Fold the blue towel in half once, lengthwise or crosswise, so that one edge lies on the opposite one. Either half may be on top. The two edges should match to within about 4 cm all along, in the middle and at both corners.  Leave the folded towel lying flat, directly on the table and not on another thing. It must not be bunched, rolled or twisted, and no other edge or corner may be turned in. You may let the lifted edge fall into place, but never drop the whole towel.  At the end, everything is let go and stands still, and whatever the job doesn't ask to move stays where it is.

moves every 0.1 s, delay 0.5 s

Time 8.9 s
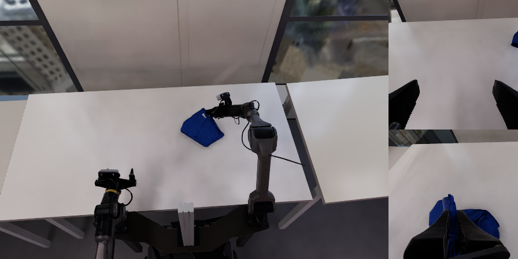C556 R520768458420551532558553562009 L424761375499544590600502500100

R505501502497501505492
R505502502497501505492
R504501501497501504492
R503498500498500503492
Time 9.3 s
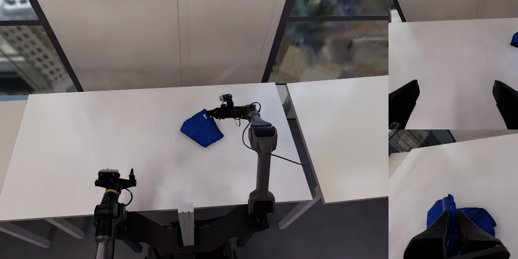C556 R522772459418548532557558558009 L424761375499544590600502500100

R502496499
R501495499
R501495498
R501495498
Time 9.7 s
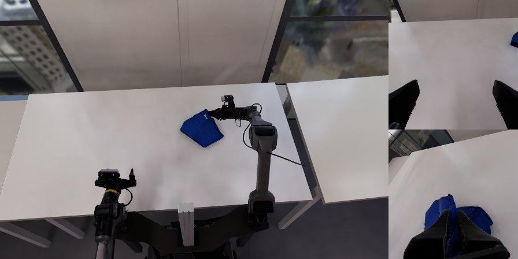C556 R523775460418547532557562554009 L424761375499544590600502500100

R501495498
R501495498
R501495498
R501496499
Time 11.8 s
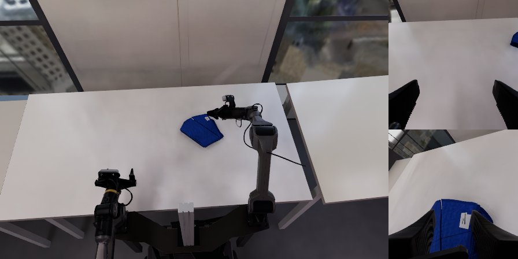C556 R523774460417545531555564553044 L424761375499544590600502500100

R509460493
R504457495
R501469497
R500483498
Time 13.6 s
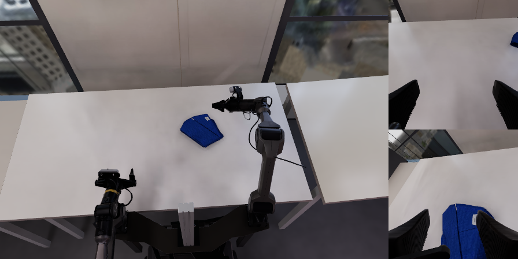C556 R530755458416544532554564554059 L424761375499544590600502500100

done
